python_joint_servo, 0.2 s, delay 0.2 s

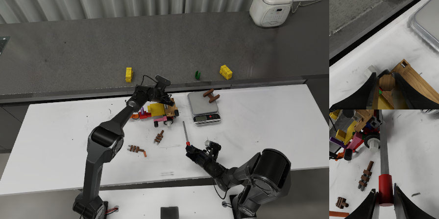R joints 51 91 -5 21 -58 48, 233 -104 65, 75 50 -43, 7 -71 -70, 16. L joints -28 126 -106 -13 38 19, 494 -7 104, 46 -38 -80, -64 -77 0, 14. Camera -98 10 933, 53 -1 -85, -5 -100 -2
right.servo_j([0.896, 1.593, -0.086, 0.365, -1.018, 0.843])
right.gripper.move(0.016)
left.servo_j([-0.483, 2.197, -1.857, -0.234, 0.667, 0.328])
left.gripper.move(0.014)

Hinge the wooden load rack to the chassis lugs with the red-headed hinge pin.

right.gripper.move(0.000)
left.servo_j([-0.486, 2.204, -1.863, -0.223, 0.672, 0.325])
left.gripper.move(0.000)
